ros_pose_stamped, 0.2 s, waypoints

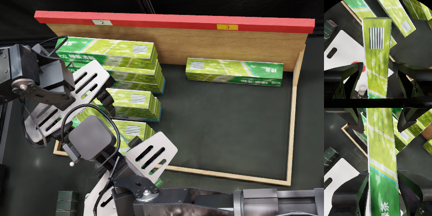R 81 -15 259, 45 44 -78, 71 -71 1, 33. L 134 34 271, -3 -4 -100, 70 -71 1, 52. Camera -17 -214 850, 29 22 -93, 6 -98 -21
right_pose: {position: {x: 0.0809, y: -0.0154, z: 0.2590}, orientation: {x: -0.872, y: -0.361, z: -0.308, w: 0.123}}
right_gripper: {position: 0.0332}
left_pose: {position: {x: 0.1335, y: 0.0342, z: 0.2706}, orientation: {x: 0.925, y: 0.380, z: -0.022, w: 0.015}}
left_gripper: {position: 0.0521}

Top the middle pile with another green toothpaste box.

right_pose: {position: {x: 0.0800, y: -0.0155, z: 0.2591}, orientation: {x: -0.871, y: -0.364, z: -0.307, w: 0.124}}
right_gripper: {position: 0.0222}
left_pose: {position: {x: 0.1367, y: 0.0390, z: 0.2589}, orientation: {x: 0.925, y: 0.380, z: 0.003, w: -0.003}}
left_gripper: {position: 0.0525}
